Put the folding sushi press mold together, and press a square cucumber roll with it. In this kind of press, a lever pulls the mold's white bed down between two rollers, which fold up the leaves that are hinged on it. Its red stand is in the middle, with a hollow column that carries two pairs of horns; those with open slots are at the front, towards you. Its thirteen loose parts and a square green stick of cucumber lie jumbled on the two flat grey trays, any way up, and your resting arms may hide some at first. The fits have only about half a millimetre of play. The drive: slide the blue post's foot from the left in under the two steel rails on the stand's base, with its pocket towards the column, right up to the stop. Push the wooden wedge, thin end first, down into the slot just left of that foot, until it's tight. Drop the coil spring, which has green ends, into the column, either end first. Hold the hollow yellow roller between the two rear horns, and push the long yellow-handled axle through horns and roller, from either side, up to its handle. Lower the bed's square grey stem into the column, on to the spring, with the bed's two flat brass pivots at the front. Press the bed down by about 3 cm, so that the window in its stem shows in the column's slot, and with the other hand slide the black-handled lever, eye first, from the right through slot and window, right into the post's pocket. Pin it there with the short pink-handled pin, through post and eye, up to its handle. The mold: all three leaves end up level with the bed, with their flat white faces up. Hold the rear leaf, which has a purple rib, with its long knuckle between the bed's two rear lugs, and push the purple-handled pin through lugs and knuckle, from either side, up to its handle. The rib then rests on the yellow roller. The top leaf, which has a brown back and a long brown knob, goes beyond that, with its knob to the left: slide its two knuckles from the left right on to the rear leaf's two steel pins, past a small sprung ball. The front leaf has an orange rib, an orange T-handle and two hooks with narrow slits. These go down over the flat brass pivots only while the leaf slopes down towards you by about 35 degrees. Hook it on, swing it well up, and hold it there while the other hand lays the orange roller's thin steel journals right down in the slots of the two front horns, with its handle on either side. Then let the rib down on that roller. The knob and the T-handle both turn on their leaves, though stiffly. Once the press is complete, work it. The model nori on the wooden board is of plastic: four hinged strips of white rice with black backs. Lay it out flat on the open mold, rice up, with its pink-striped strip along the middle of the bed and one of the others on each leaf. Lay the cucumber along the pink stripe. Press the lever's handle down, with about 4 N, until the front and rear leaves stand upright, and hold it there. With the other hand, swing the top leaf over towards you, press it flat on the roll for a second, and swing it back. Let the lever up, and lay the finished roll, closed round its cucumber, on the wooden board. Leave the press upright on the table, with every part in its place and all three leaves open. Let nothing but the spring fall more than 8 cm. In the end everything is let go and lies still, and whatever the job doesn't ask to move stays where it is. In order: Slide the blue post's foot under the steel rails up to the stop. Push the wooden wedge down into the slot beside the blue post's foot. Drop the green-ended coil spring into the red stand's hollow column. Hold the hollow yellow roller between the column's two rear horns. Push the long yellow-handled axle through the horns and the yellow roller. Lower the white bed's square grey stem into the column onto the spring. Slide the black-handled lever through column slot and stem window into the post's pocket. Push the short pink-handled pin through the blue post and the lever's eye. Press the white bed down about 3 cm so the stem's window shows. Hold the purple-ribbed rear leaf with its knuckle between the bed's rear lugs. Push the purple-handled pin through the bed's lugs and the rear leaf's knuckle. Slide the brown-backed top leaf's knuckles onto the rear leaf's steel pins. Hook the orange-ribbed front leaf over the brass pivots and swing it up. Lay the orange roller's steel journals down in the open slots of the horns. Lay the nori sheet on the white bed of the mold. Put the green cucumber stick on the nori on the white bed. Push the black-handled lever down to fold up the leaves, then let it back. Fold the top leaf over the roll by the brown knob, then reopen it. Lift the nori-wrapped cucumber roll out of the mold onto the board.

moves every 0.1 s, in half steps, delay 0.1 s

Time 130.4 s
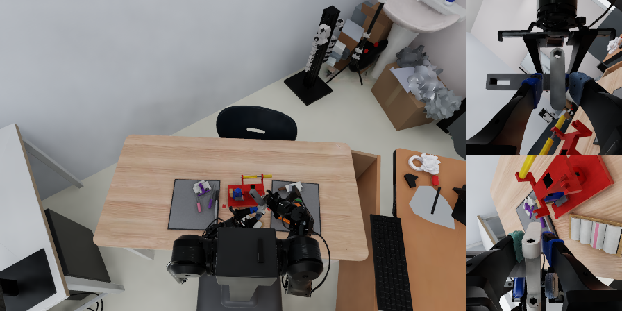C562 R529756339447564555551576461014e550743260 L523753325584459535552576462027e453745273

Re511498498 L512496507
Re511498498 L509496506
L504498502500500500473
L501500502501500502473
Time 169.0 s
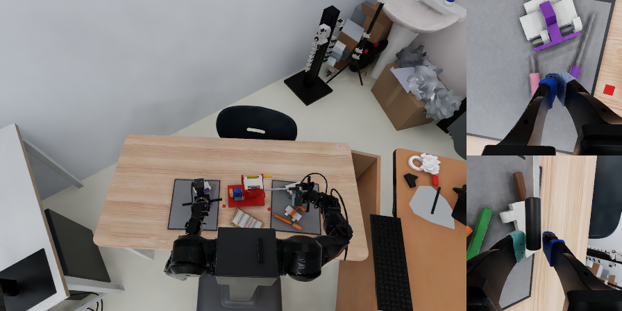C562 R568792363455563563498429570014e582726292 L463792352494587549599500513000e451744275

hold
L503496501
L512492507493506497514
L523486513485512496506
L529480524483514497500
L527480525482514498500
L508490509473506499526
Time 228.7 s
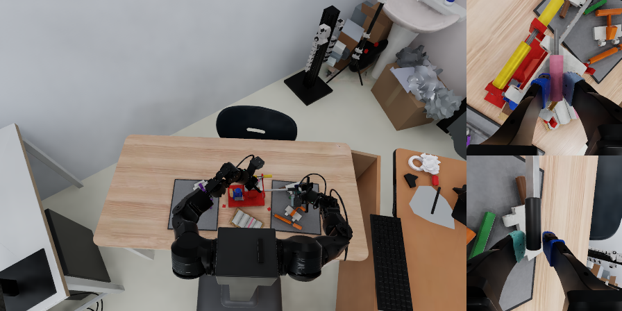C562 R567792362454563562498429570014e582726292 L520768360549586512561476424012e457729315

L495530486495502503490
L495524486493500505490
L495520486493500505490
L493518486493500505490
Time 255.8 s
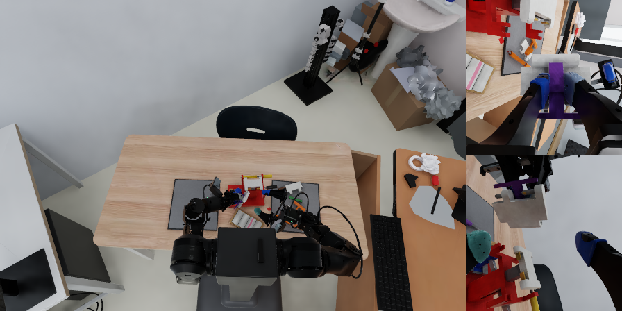C562 R522752334409488540529412538087e586725277 L507754338586541531538409515014e460746270

R497510492508496502500 L517488489497504488490
R497508492517492503500 L507496495498502494490
R495508486529488504500
R488508493521492503500 L502498499
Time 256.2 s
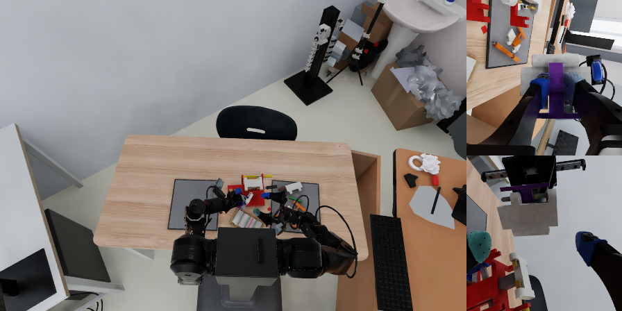C562 R521752331407479532530408527087e584728278 L509753336589536527532407516014e462746269

R484506499510496500500 L502496499
R483502500506496501500e481518496 L502496499
R483504497506496501500e481518494
R488502501
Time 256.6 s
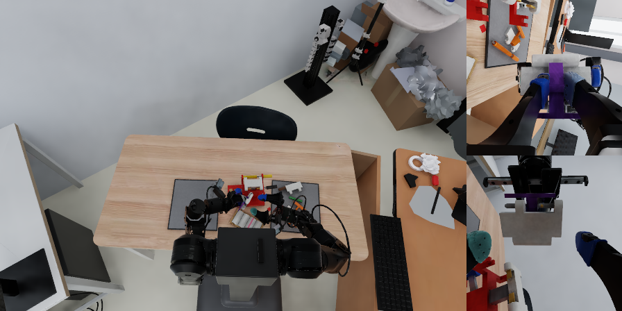C562 R518752331407475526530406518087e580731280 L509752336590535527532406516014e462746269

R486504497503498501500
R488504496
R493504497
R498506497
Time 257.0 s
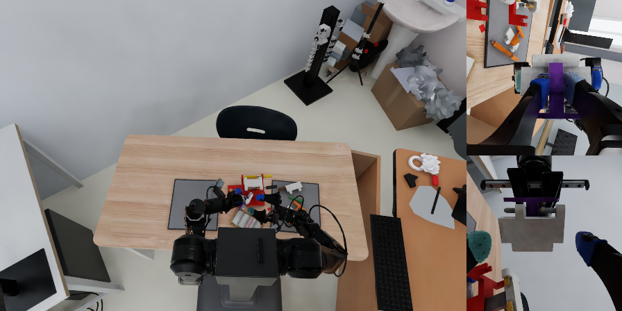C562 R516752331407474525531406517087e578733280 L509752336590535527531406516014e462746269

R499506498
R499506498
R499504498
hold
hold
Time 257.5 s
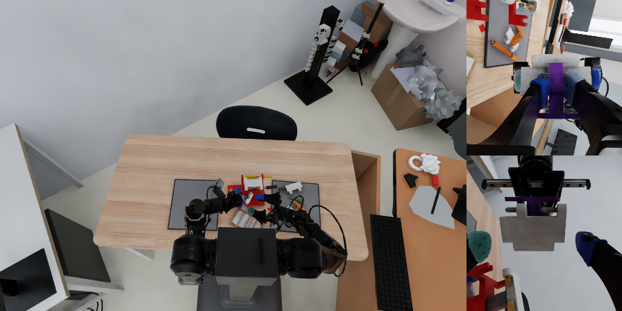C562 R516753331407474525531406517087e578733280 L509752336590534527531406516014e462746269

R486498500
R475496503501498502500 L502502499
R472492502502496503500
R484494501
R488496501
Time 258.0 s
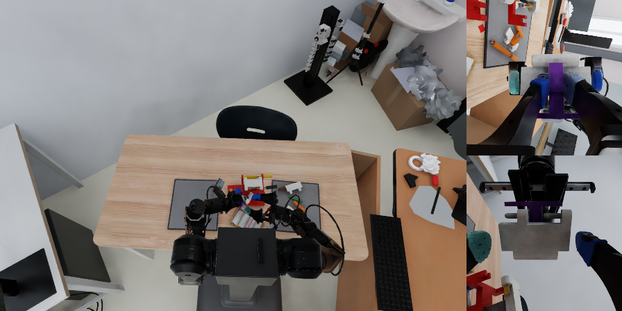C562 R512752332407473524531406516087e576734280 L510752336590534527531406515014e462746269

R486496500e485512493
R482494502e483514492
R489492502 Le490498500
R490496500 Le488498501
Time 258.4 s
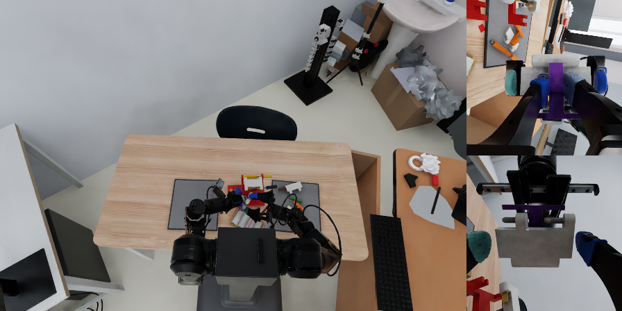C562 R510752332406474523530406516087e574736280 L510752336590534527531406515014e462746269

R487496502
R490496500
R494496499499498503460
R499498498498500501460
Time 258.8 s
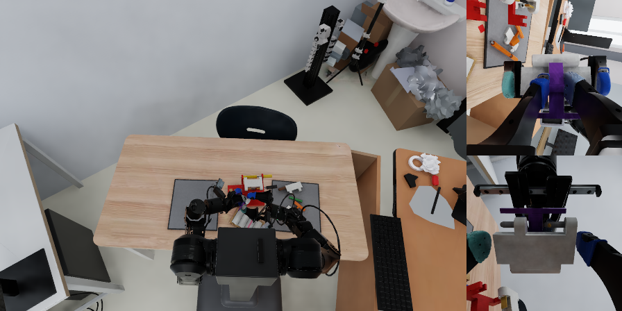C562 R508751333407473524531406516081e574736280 L510752336590534527531406515014e461746269

R499498498500500500460e492506491 L500498500501500502514
R499500498500500500460e493506493 L500498500501500502512
R499498498498500501460 L500500500500500500509
hold
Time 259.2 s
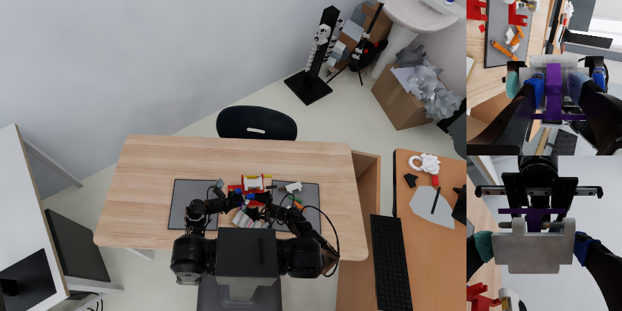C562 R508751333406474523530406516076e573737280 L510752336590534527531406515024e461746269

hold
hold
hold
hold
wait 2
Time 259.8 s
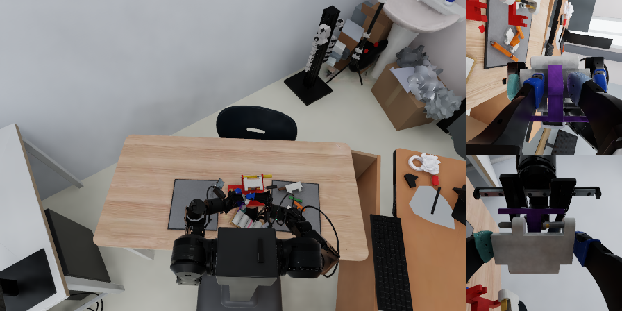C562 R507751332406473523531406517076e573737279 L510752336590534527531406515024e460746269

L481492494
L463484489
L447494490507498510500
L444506492514496517500
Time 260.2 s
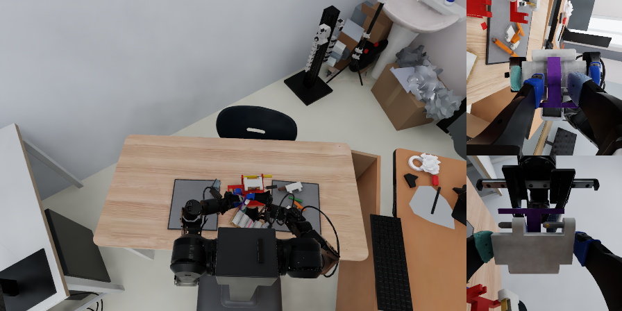C562 R507751332406473523531406517076e573737279 L505751335590535527532406515024e458745267

R512500511487510502490 L450526498518494526500
R524498525475520503490 L461542503521494531500
R531496527471522503490 L467546505523494533500
R528494527471522503490 L472546505520494533500
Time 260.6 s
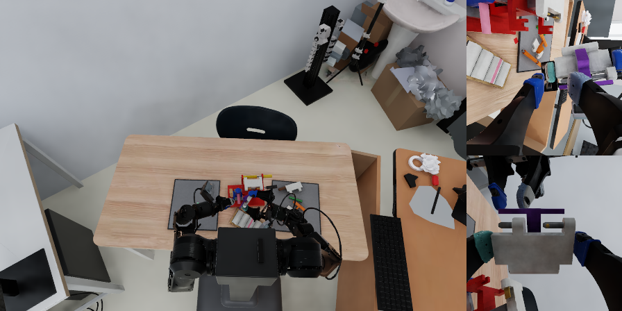C562 R510751336409476535534409525076e574736277 L496757335581547536548413504024e454743263

R524496525469522504490 L472548505520496533505
R523496523469522504490 L473550504521496531505
R523496523472522505490 L471550503521494531500
R523494523472522505490 L472550502519494531500
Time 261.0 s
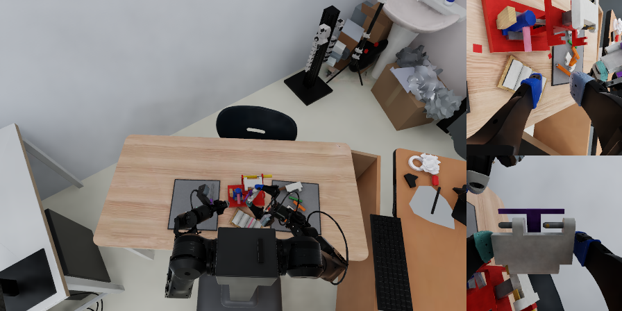C562 R515750342418483554542417538076e577734273 L489766336566558547568427494029e453742258

R521496524469522504490 L473548504519494531500
R520496525471522503490 L475546505519494528500
R519496524472520505490 L475548503519496528500
R516496523472520505490 L474550501519496531500
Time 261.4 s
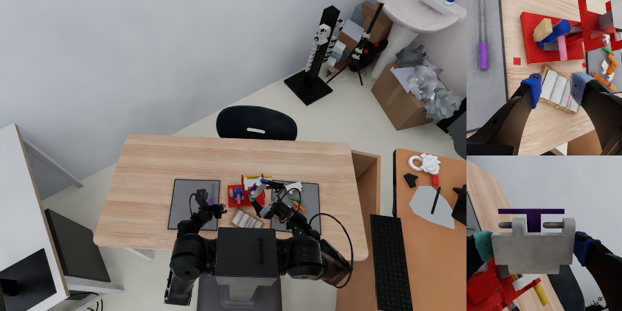C562 R520750347428495570551429548076e579732269 L483775338550563560583446487029e454740253

R514498524472522505490e494504487 L474550501519494531500
R512496525472522505490e490506490 L475550503519494528500
R509496528471522508490 L475550503518494529500
R508494529473522506490 L472552502519494531500
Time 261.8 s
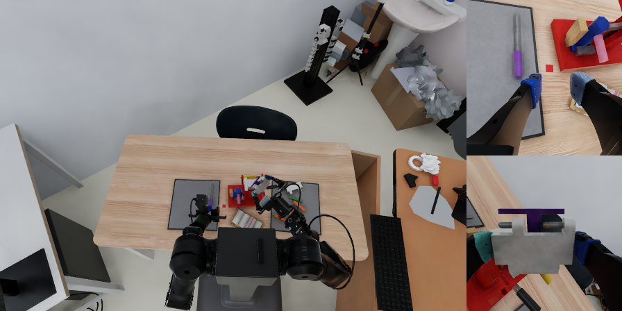C562 R523751352441511580561441553076e579733268 L476784340532562571594469484029e455739251

R505496528473522506490 L473550504520494530500
R503492529475522505490 L473550506519494531500
R501494530475522505490 L481550518515496526500
R501494530475522505490 L487548533515496521500
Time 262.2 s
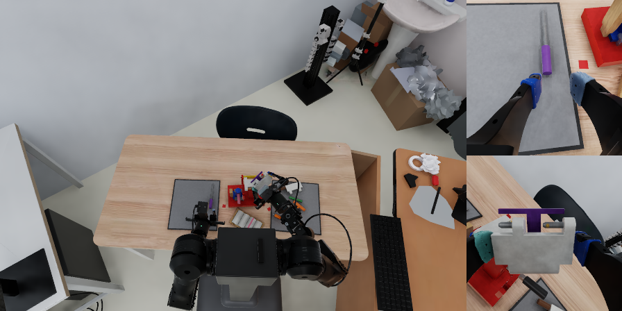C562 R525753358455529584572455554076e575735269 L470795340516558580599493486029e457740252

R499496530473522506490 L493528524508498512500
R497496531474522508490 L501510509
R494500531473522506490 L503498505
R494506531472522505490 L503498505e487500506
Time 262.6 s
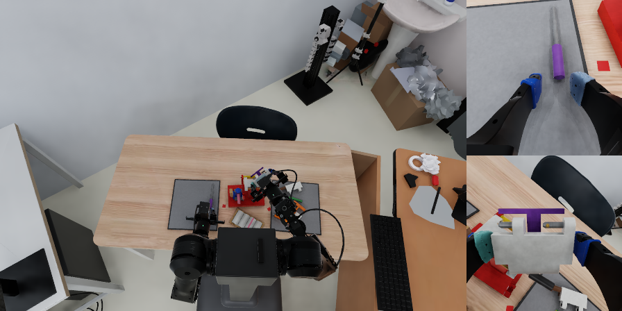C562 R526754362467546583581469550076e569739275 L469800343510555583599500487029e459742256

R491508533472522505490 L503498505e486500507
R491510533472522505490 L501498504
R485510532473522506490 L501498504
R484510530472522505490
